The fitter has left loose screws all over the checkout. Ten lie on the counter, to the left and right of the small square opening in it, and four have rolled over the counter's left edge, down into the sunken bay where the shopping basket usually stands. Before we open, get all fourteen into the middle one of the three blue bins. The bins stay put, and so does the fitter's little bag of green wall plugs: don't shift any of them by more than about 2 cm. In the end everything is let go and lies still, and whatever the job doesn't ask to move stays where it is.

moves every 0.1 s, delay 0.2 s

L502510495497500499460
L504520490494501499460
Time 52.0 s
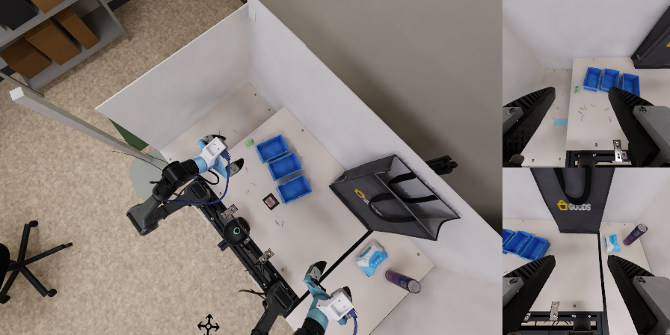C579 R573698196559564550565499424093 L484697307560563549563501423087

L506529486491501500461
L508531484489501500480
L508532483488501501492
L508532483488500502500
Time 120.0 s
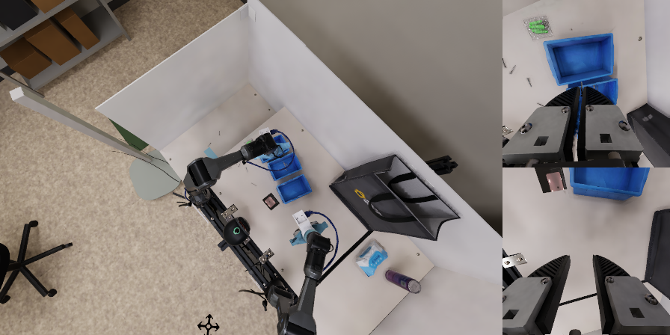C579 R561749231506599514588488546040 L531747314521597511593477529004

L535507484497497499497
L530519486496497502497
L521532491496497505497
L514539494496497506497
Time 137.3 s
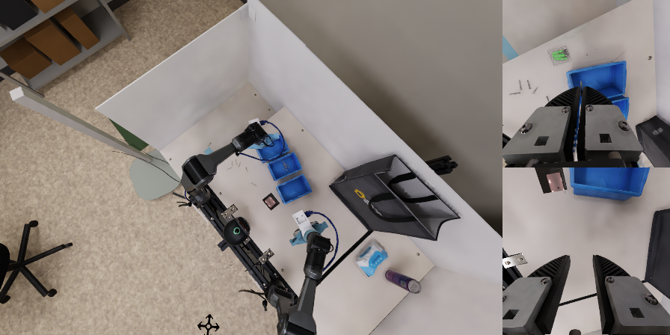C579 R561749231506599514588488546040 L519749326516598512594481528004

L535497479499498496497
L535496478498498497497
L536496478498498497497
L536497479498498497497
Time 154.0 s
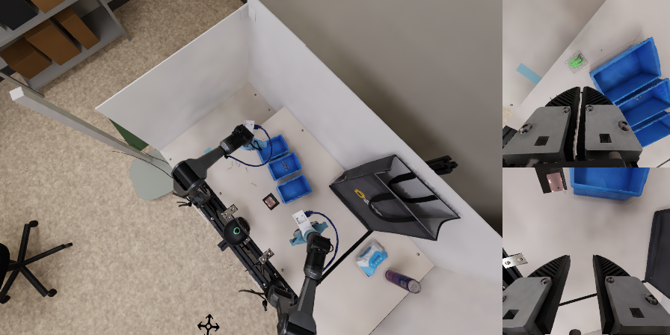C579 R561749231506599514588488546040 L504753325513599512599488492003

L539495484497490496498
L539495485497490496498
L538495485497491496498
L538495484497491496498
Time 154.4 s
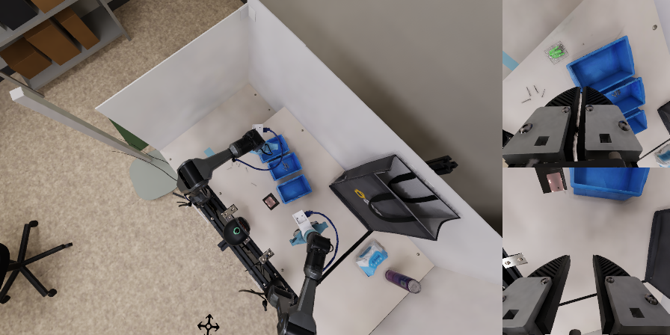C579 R561749231506599514588488546040 L517750320517598511598483503003

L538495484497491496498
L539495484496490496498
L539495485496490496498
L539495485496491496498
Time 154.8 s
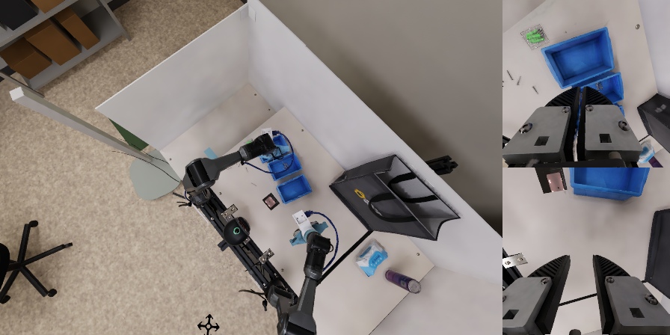C579 R561749231506599514588488546040 L532747313522597511596477515003

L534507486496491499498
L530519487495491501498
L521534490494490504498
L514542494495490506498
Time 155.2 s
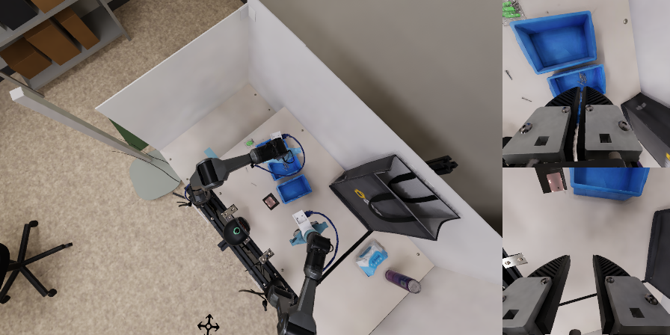C579 R561749231506599514588488546040 L542747309523597509594475525003

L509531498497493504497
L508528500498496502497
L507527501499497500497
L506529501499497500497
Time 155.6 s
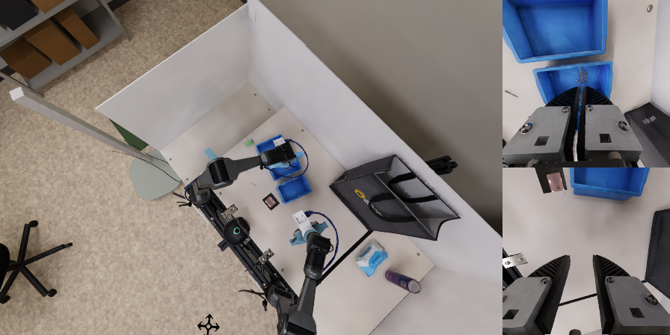C579 R561749231506599514588488546040 L545757307517598506592482534003

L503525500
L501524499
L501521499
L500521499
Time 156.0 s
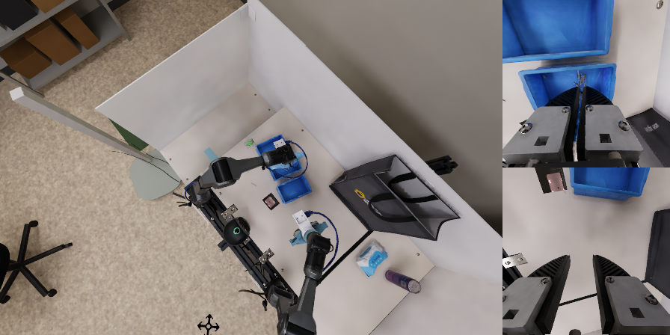C579 R561749231506599514588488546040 L546763307517598507591482536003

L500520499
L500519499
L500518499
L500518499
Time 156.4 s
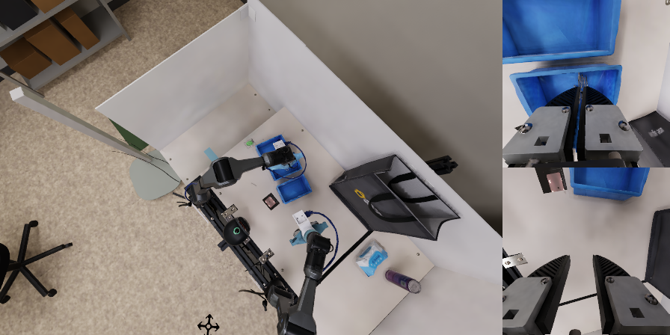C579 R561749231506599514588488546040 L546767307517598507591482536003

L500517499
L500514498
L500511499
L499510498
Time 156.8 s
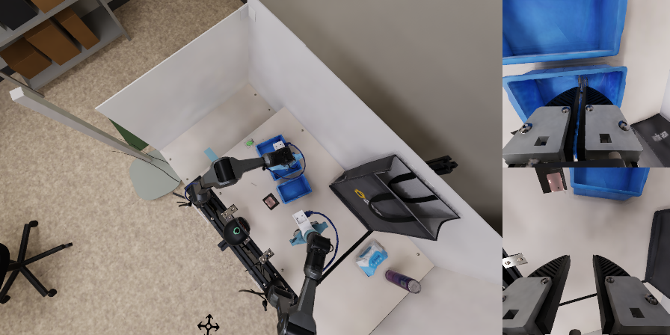C579 R561749231506599514588488546040 L546769307517598507591482536003

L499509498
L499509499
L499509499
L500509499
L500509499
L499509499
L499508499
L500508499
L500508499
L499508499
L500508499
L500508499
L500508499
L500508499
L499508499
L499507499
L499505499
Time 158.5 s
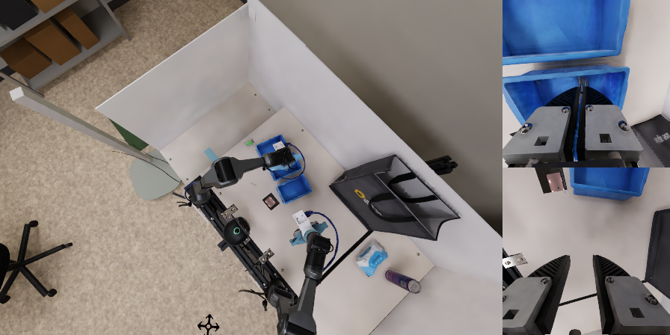C579 R561749231506599514588488546040 L546770307517598507591482536004

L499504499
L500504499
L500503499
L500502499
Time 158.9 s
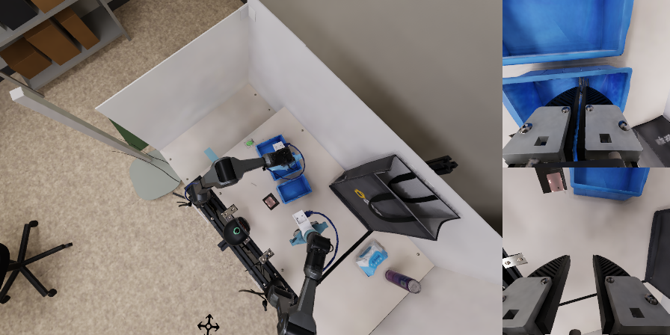C579 R561749231506599514588488546040 L546771307517598507591482536004

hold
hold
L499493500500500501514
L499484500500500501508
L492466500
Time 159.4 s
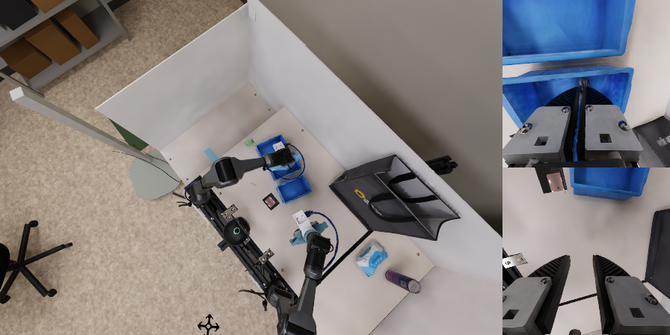C579 R561749231506599514588488546040 L546771307516598506592482536006

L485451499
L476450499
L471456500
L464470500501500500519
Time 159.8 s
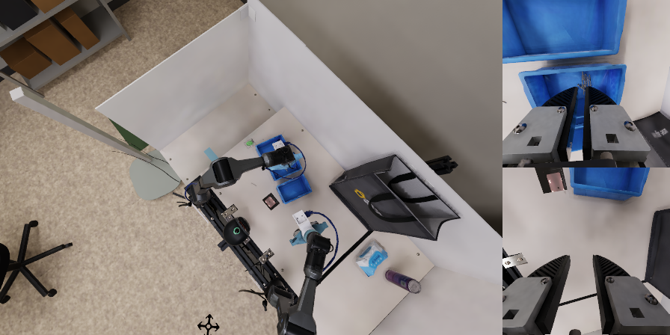C579 R561749231506599514588488546040 L543761306515599506592484536011

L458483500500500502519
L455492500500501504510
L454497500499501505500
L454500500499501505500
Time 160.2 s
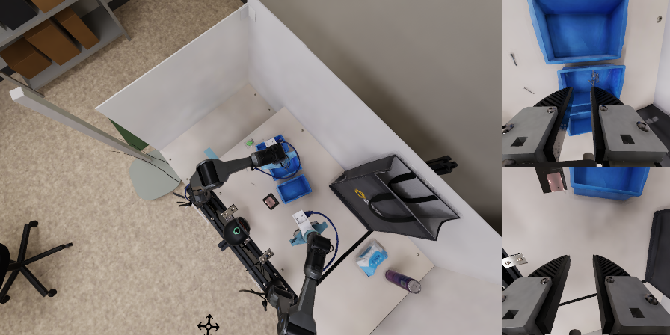C579 R561749231506599514588488546040 L532753305515599506592484537029

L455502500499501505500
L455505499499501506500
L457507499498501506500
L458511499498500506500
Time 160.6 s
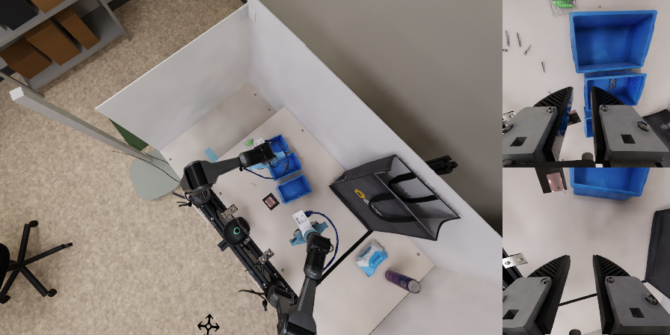C579 R561749231506599514588488546040 L516755305509600504593490537029

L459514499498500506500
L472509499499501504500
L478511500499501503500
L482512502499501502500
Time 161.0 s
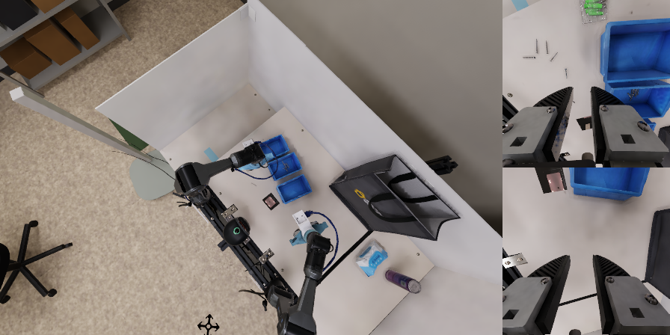C579 R561749231506599514588488546040 L504760303501600501593499537029

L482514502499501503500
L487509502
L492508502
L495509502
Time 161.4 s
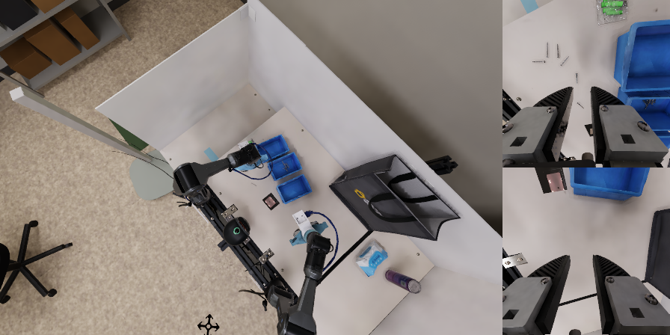C579 R561749231506599514588488546040 L499764303498600499593502537029

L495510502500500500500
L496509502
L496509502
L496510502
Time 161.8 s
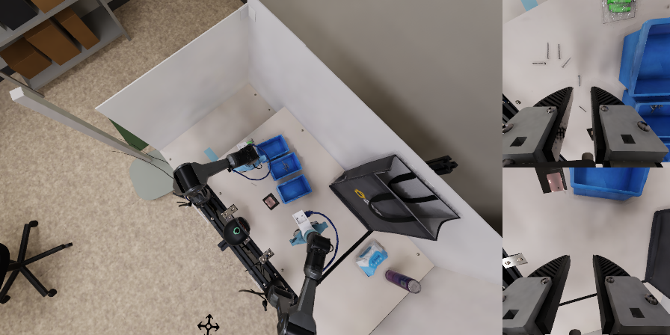C579 R561749231506599514588488546040 L498766303498600500593502537029

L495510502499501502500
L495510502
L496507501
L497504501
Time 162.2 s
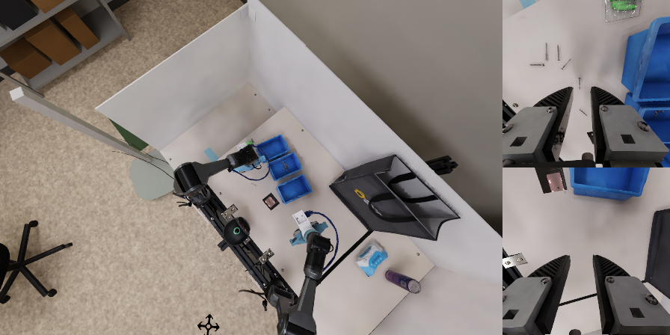C579 R561749231506599514588488546040 L498769303498600499593502537029

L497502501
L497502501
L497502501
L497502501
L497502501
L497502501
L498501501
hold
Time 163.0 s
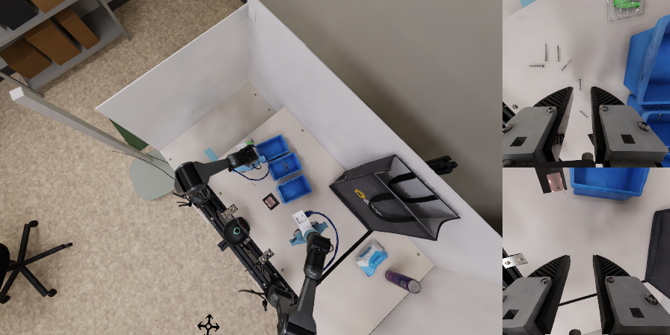C579 R561749231506599514588488546040 L497770303497600499593503536029

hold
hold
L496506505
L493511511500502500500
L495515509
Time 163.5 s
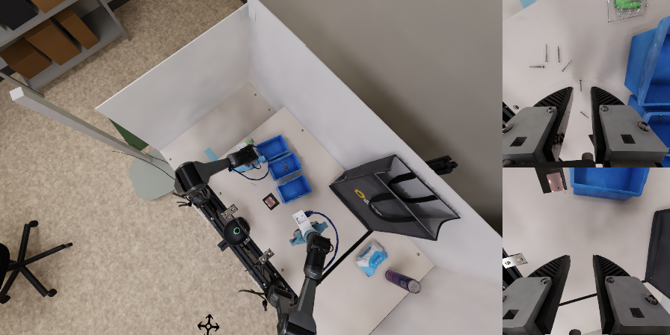C579 R561749231506599514588488546040 L496771304497600499593503536029

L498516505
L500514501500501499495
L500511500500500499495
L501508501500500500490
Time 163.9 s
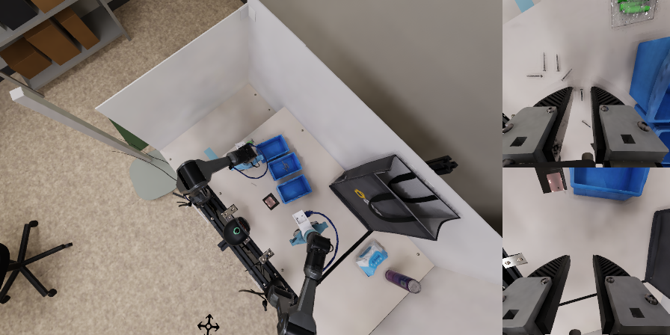C579 R561749231506599514588488546040 L495776306497600499594503534026

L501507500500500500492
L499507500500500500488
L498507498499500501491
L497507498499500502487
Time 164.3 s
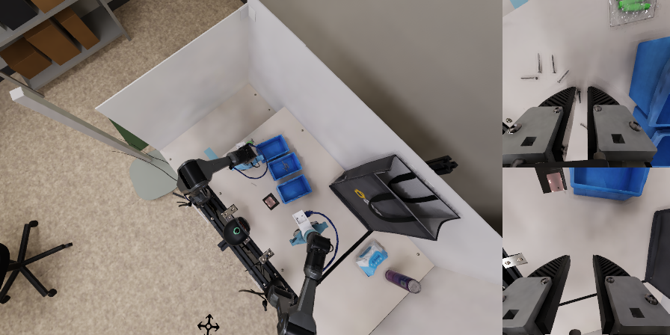C579 R561749231506599514588488546040 L497776306499600500594501534014

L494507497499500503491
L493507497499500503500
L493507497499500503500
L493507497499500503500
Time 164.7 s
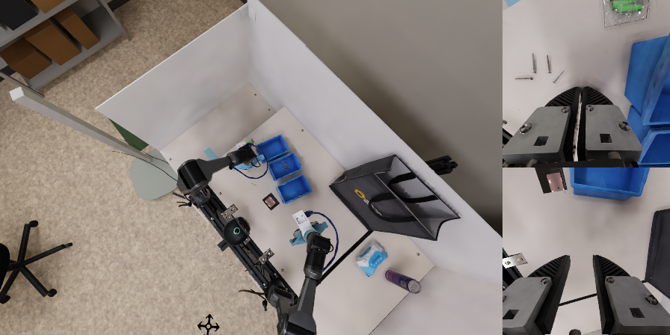C579 R561749231506599514588488546040 L497776307500600500594500535004

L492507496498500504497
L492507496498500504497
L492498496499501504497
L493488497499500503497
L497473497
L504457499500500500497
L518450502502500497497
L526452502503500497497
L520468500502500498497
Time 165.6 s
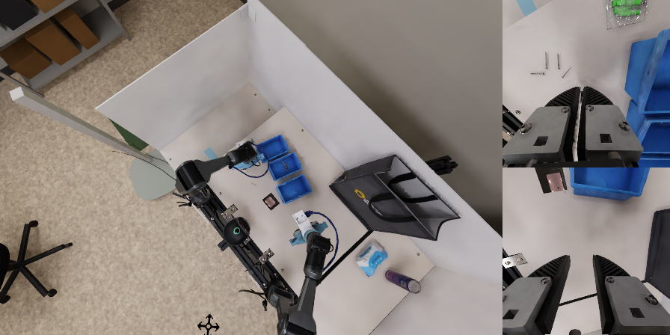C579 R561749231506599514588488546040 L498767306498600499594502534004

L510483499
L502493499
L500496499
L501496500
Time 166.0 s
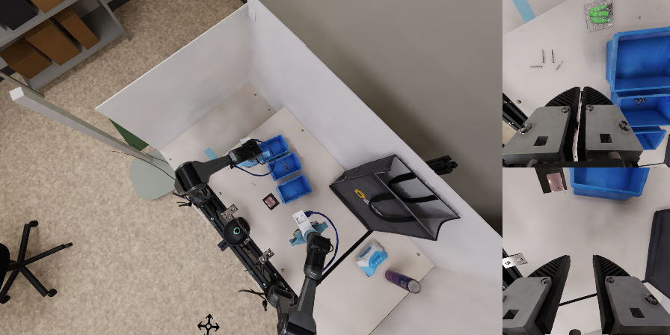C579 R561749231506599514588488546040 L503760307500600500594500534004

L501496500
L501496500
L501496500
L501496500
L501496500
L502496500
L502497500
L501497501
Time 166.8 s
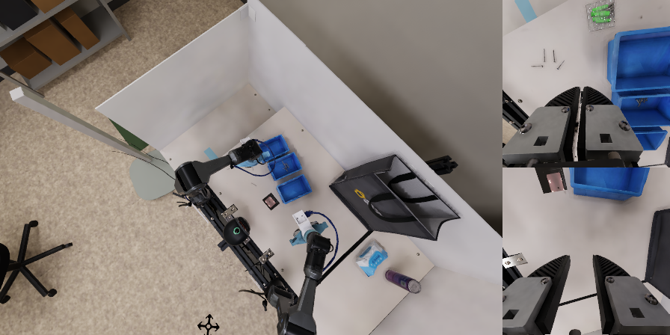C579 R561749231506599514588488546040 L503760306499600500594501534004

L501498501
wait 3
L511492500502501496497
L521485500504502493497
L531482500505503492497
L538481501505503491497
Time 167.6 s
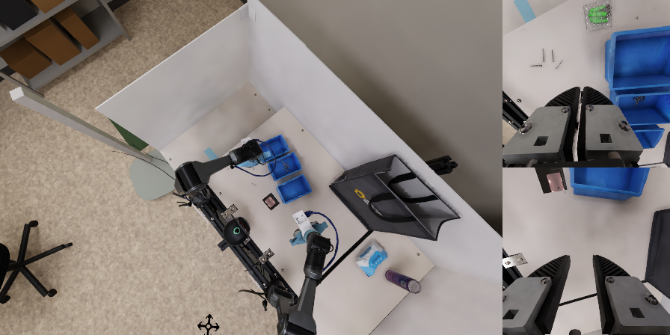C579 R561749231506599514588488546040 L505758306502600501594498533004

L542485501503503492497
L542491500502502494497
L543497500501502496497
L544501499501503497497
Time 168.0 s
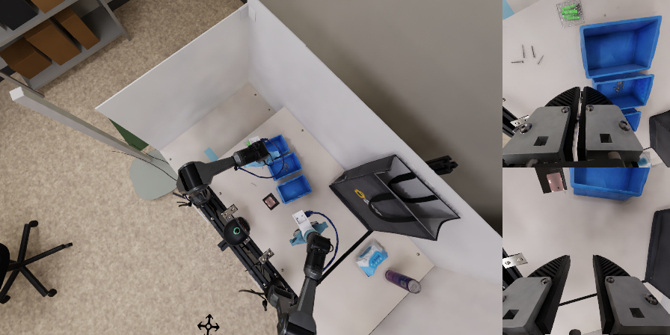C579 R561749231506599514588488546040 L518752307511599506595488530004

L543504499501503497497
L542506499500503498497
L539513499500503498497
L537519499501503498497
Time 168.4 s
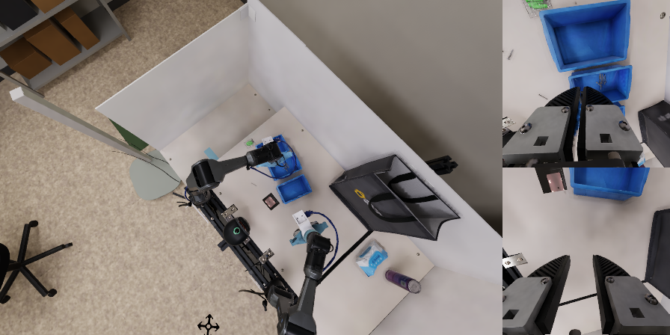C579 R561749231506599514588488546040 L533753306514599506595485526004

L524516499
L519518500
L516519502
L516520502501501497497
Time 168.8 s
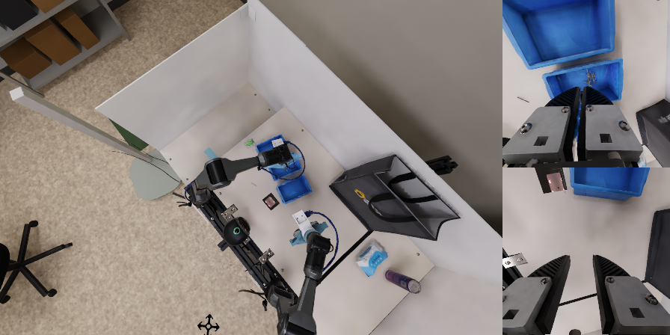C579 R561749231506599514588488546040 L541759306514599506596485524004

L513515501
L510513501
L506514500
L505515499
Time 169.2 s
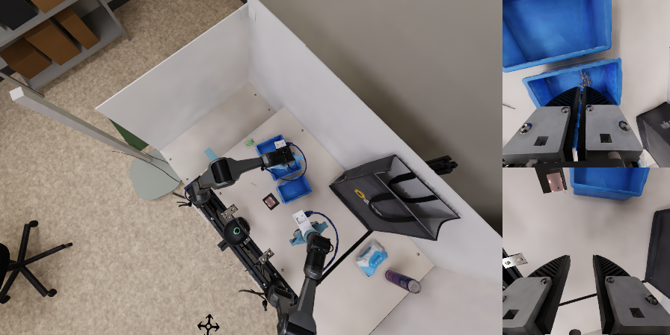C579 R561749231506599514588488546040 L545765306516598507596482523004

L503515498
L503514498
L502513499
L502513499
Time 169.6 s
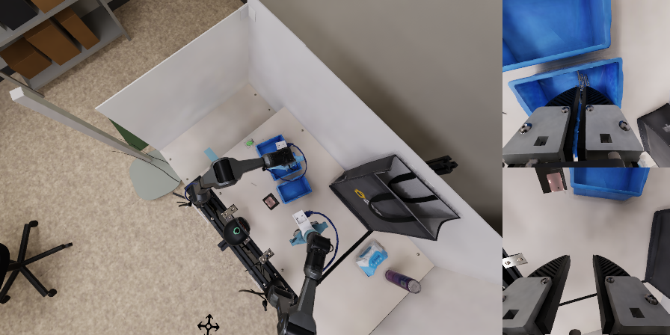C579 R561749231506599514588488546040 L546768306517598507596482523004

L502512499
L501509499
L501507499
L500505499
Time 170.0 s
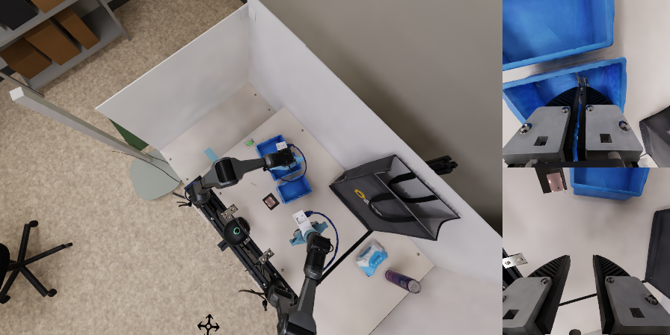C579 R561749231506599514588488546040 L547770306517598507596482523004

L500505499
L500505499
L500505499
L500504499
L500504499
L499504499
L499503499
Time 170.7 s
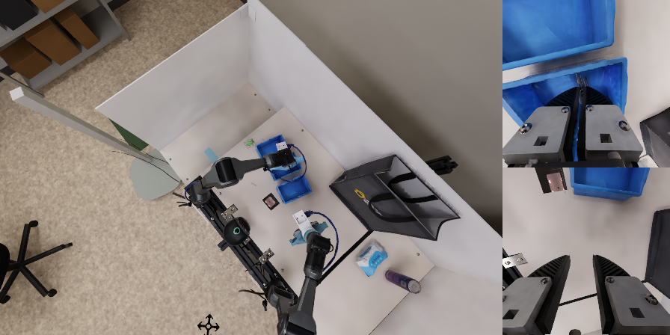C579 R561749231506599514588488546040 L547771306517598507596482523004

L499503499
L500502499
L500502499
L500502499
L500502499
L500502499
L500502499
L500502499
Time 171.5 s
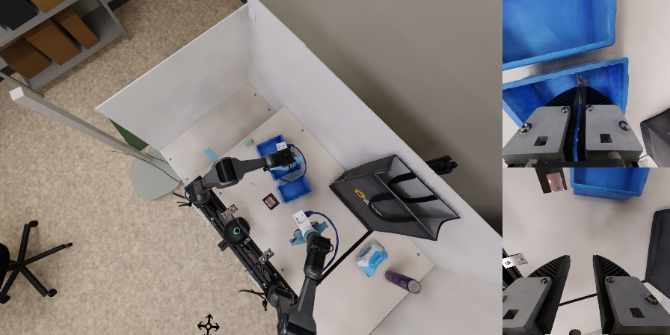C579 R561749231506599514588488546040 L547771306517598507596482523004

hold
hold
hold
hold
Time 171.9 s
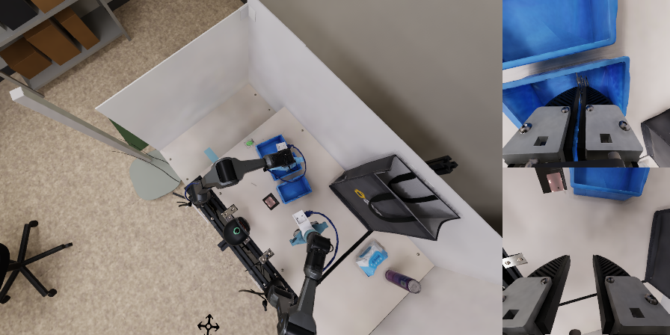C579 R561749231506599514588488546040 L547772306517598507596482523004

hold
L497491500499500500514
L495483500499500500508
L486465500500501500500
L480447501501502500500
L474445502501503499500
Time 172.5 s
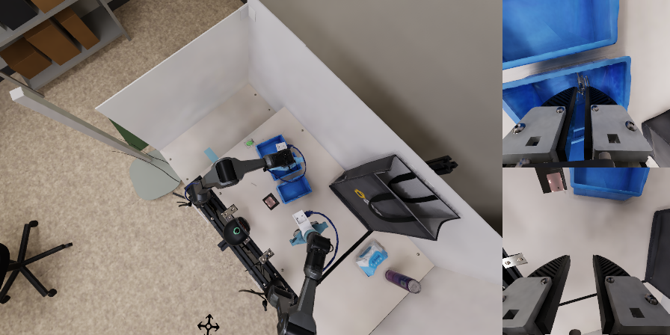C579 R561749231506599514588488546040 L545770306515599506596484523012

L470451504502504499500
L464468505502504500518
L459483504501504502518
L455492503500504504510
